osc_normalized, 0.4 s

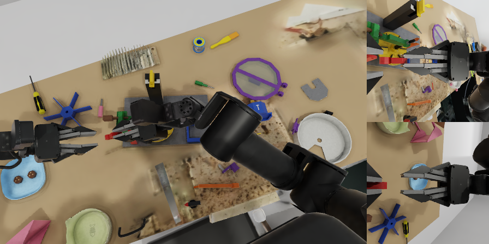R 415 109 221, 25 85 -47, 97 -20 17, 10. L 426 184 223, -9 -85 -52, -97 19 -16, 24. Camera 167 39 822, 33 -14 -93, -38 -92 0

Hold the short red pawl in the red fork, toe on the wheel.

[0.000, 0.000, 0.000, 0.000, 0.000, 0.000, 1.00, 0.002, 0.010, -0.003, 0.004, 0.003, 0.003, 0.52]
